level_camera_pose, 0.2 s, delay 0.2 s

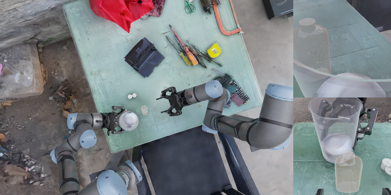R 31 1572 -61, -77 58 -26, -32 0 95, 64. L -124 1649 -137, 85 53 -2, -2 0 -100, 74. Camera 1694, -2 100 -1, 100 2 0
R508893235423558474468500595064 L469912216585553498498500400074

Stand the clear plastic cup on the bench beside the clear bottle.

L469914216585553498498500400034
